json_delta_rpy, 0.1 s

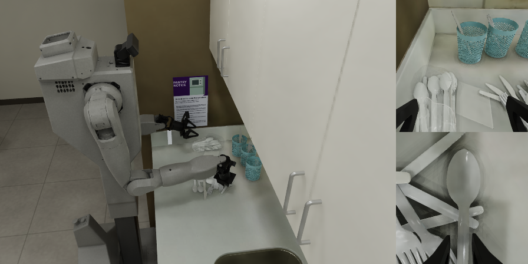R 569 -97 24, 18 25 -95, 79 -61 -1, 22. L 449 233 171, 93 -2 -37, -2 -100 1, 89. Camera 201 -1470 1340, 13 82 -56, 99 -15 0

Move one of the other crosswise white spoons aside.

{"right": {"position": {"x": 0.3, "y": -0.2, "z": -1.8}, "rotation": {"roll": -0.1, "pitch": 0.0, "yaw": 0.1}, "grip": 0.22}}
